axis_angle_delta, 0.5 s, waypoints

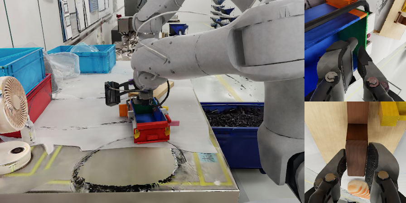R 422 -326 60, -10 -21 -97, 91 -42 0, 24. L 467 -29 80, 13 -74 -67, 12 -66 75, 0. Camera 447 791 400, -2 -93 -38, -100 2 0

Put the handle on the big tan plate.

right position: 0.3 0.8 -0.2; rotation: 0.96 -0.25 0.14 0.6; gripper: 0.0
left position: 0.0 0.0 0.0; rotation: -0.14 0.71 -0.69 0.1
